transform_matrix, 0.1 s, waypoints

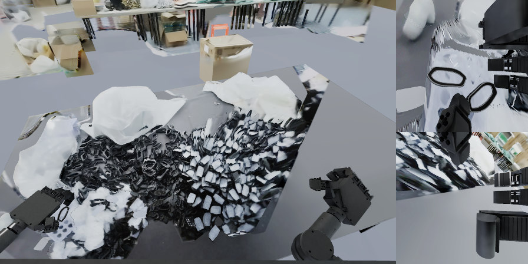R 418 -456 221, 71 15 -69, -15 99 6, 58, tips -59 -58 142, -74 -124 140, -50 -142 138, -6 -90 63. L 374 573 52, -2 18 -98, 99 12 0, 53, tips -57 79 131, -70 148 128, -39 154 127, -11 105 32. Base. Camera 56 -1 831, 71 0 -70, 0 -100 0
right matrix: -0.688 -0.149 0.711 0.418 -0.058 0.987 0.150 -0.456 -0.724 0.062 -0.687 0.221; gripper: 0.058; thumb: -0.059 -0.058 0.142; index: -0.074 -0.124 0.140; middle: -0.050 -0.142 0.138; ring: -0.006 -0.090 0.063
left matrix: -0.117 0.993 -0.025 0.374 0.977 0.119 0.176 0.573 0.178 -0.003 -0.984 0.052; gripper: 0.053; thumb: -0.057 0.079 0.131; index: -0.070 0.148 0.128; middle: -0.039 0.154 0.127; ring: -0.011 0.105 0.032
base: 0.000 0.000 0.000

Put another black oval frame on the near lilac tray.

right matrix: -0.684 -0.155 0.712 0.418 -0.063 0.986 0.154 -0.455 -0.726 0.060 -0.685 0.220; gripper: 0.060; thumb: -0.059 -0.059 0.142; index: -0.073 -0.123 0.140; middle: -0.049 -0.141 0.138; ring: -0.006 -0.090 0.064
left matrix: -0.117 0.993 -0.024 0.374 0.977 0.120 0.177 0.573 0.179 -0.002 -0.984 0.050; gripper: 0.069; thumb: -0.057 0.076 0.133; index: -0.070 0.147 0.128; middle: -0.044 0.166 0.130
base: 0.000 0.000 -0.001
